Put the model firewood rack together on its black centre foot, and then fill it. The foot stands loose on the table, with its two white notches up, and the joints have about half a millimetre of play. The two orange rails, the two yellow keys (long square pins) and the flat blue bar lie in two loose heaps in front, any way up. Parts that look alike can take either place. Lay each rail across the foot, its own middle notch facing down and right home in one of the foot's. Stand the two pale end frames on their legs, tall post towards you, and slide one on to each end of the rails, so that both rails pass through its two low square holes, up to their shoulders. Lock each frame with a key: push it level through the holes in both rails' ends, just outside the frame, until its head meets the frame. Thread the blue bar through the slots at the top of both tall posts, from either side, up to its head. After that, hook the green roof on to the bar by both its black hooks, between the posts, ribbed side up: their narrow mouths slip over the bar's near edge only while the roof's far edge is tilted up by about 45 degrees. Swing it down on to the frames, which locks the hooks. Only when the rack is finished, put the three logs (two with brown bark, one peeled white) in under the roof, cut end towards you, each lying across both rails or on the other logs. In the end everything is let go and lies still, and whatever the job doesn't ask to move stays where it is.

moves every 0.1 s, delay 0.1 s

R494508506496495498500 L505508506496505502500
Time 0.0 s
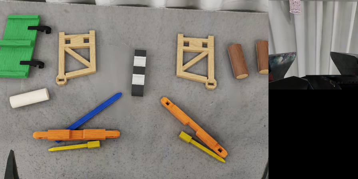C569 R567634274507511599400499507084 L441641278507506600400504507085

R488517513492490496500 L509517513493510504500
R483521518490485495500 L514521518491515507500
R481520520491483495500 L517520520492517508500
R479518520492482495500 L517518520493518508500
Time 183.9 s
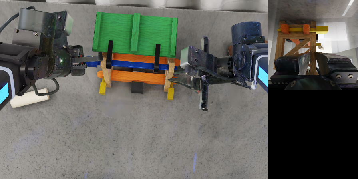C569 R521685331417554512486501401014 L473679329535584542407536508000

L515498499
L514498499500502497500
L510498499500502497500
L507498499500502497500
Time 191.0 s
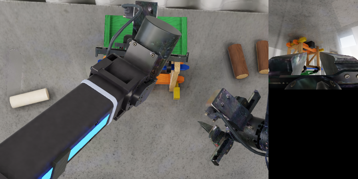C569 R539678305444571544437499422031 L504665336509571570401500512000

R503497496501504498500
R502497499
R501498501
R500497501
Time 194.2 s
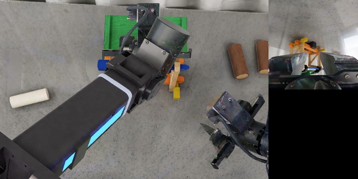C569 R540677303448571547434501425031 L505672340502572570400500503034

L499502501
L499502501
L499502501
hold
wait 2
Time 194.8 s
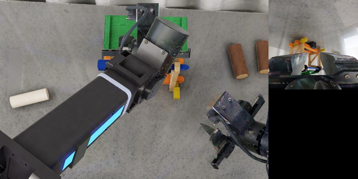C569 R540677303448571547434501425031 L505673340502572570400499503034

hold
L501500500500500500467
L500500500500500500467
L500500499500500500480
L500500499500500500487
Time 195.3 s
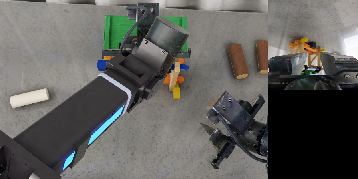C569 R540677303448571547434501425031 L505673340502572570400499503014

L500500499500500500487
L500500500500500500487
L500499499504500500490
L500497498509500500490
L500495497515500500490
L500494496518500500490
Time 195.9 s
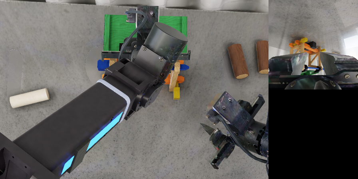C569 R540677303448571547434501425031 L505672340502566575400500504014

L501493496520500500490
L501491496521500500490
L501491496521500499490
L501493495520500500490
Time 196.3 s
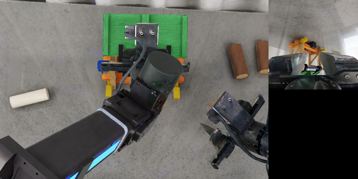C569 R540677303448571547434501425031 L505670339503546589400499503014

L501494498513500500490
L501496500507500500490
L500499503500500500490
L500500504496500500490
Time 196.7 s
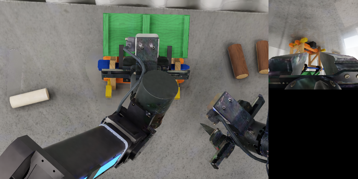C569 R540677303448571547434501425031 L505669339503533594400499504014

L500502505490500500490
L499503506486500500490
L498505506483500500490
L498506506481499500490
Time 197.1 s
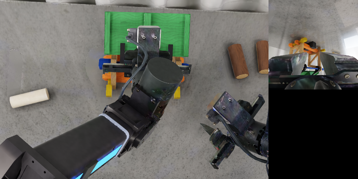C569 R540677303448571547434501425031 L506670340503545589400499504014

L497507505480499500490
L498507505480499499490
L498507504480499500490
L498507504480499500490
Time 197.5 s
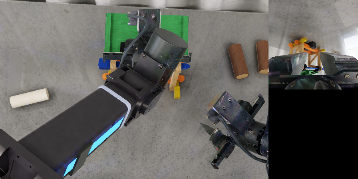C569 R540677303448571547434501425031 L506673341503566575400499504014

L498507503480499500490
L497507502480499500490
L497506501483499500490
L497506500485499500490
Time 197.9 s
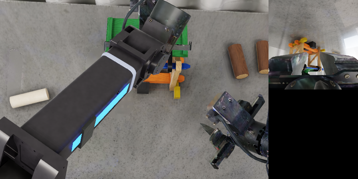C569 R540677303448571547434501425031 L506676341502583556400500505014

L497504500489499500490
L497503500491499500490
L498500500495499500490
L498499500
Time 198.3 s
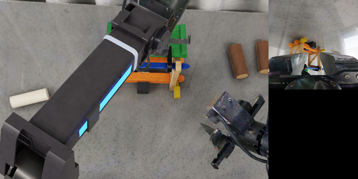C569 R540677303448571547434501425031 L505677341502590543400500504014

L499498500
hold
hold
L499499500501500500519
L499499500501500500519
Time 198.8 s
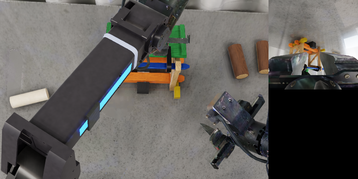C569 R540677303448571547434501425031 L505677340502591542400500504015

L500498501501500500516
hold
hold
hold
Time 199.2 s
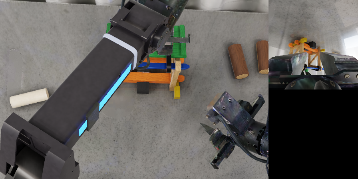C569 R540677303448571547434501425031 L505677341502590543400501504032

hold
L499494496
L499487493
L494482492
L490483491
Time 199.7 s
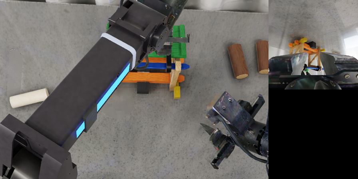C569 R540677303448571547434501425031 L504674339502590543400500504032

L481489493
L476493497
L477495500
L483496500
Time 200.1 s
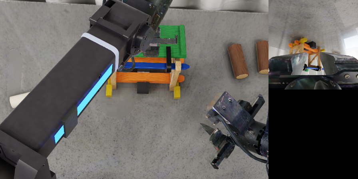C569 R540677303448571547434501425031 L496670336500590543400499503032

L489497499
L492497499
L493497499
L494498500
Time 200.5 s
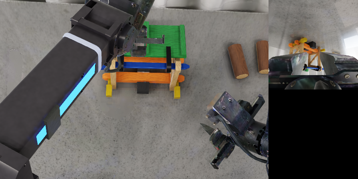C569 R540677303448571547434501425031 L491669336501590543400499503032

L494498500
L494498500
L494498500
L497498500
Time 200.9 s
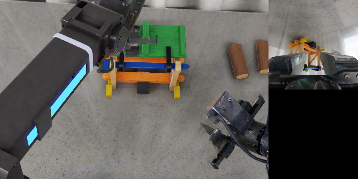C569 R540677303448571547434501425031 L488669336501590543400499503032

hold
L502499500
L502499500
L502499501
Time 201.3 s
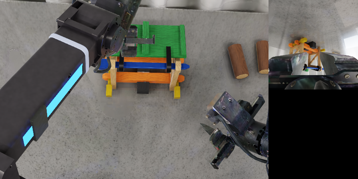C569 R540677303448571547434501425031 L487668335501590543400500503032

hold
hold
hold
hold
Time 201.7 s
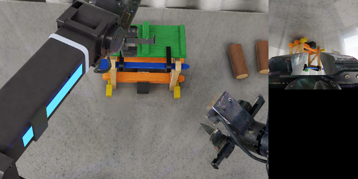C569 R540677303448571547434501425031 L487668335502590543400500504032

L490500498503505498518
L480501494505510496518
L471501494508514495511
L469501495510517494500
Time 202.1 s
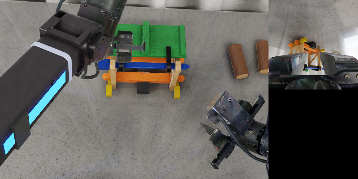C569 R540677303448571547434501425031 L482669333508589545401503511049

L471502494510519493500
L471502494511520493500
L472504494511520493500
L472506493511520493500
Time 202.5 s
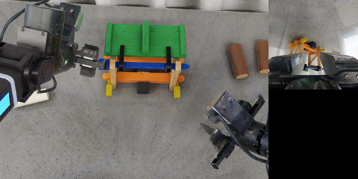C569 R540677303448571547434501425031 L468671331526582551406509532050

L472508492511520493500
L473509491511520493500
L473512490510520493500
L474514490510520493500
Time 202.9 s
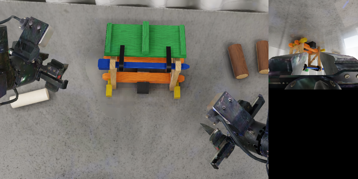C569 R540677303448571547434501425031 L456675329544572553416512553050

L486512491507514496500
L487513490506514495500
L484515490508516494500
L482515491505512495500
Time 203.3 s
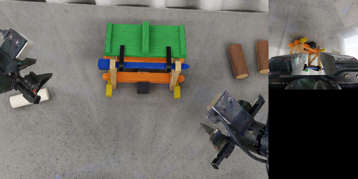C569 R540677303448571547434501425031 L447680327558564550428511568050

L483515491506513495500
L484517490507516494500
L484517489505513494500
L485518488505513494500
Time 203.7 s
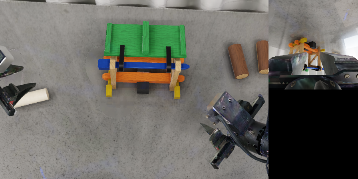C569 R540677303448571547434501425031 L438687325567558546439509579050

L485519489507515493500
L484520487505513493500
L484520486505513493500
L487518487505514493500
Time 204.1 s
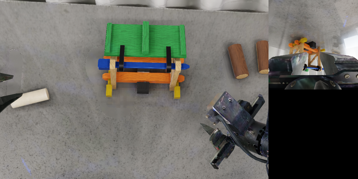C569 R540677303448571547434501425031 L430694324577551539452505588050

L487519486504512493500
L495510488502508494500
L498507490502507494500
L497507493502506494500
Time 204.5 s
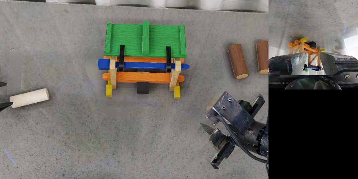C569 R540677303448571547434501425031 L424701321583546532464501593050

L495509491500505494500
L496507491499504495500
L499504492500504495500
L500504493499503495500
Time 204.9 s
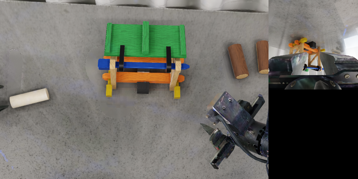C569 R540677303448571547434501425031 L421704321586543528470498595050

L500504493499503495500
L500504493499503495500
L500504493498503495500
L501502493497501496500
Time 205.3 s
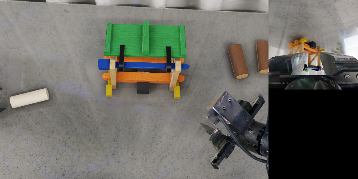C569 R540677303448571547434501425031 L420706320588540525474496597050

L503500494497500497500
L504500495497500497500
L504499496497500497500
L504499496497500497500
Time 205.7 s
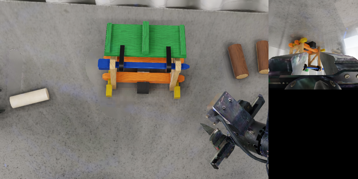C569 R540677303448571547434501425031 L419707319589540524475496597050

L504500496497500497500
L503500497498500498500
L502499498
hold
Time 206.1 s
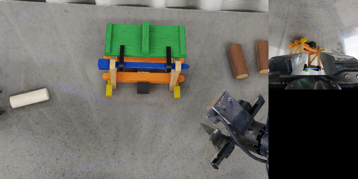C569 R540677303448571547434501425031 L420707318589539523475499597050

hold
hold
hold
hold
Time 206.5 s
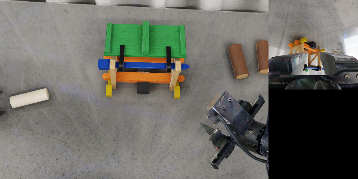C569 R540677303448571547434501425031 L420707318589538523475499597050

L505503502
L510505504
L511506505
L506504505
L503503504
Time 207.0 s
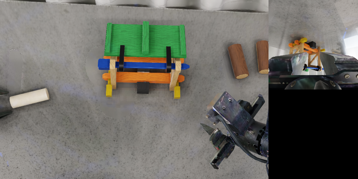C569 R540677303448571547434501425031 L424708318590538523476500597050

L504503503
L506504503
L506503504
L506503504
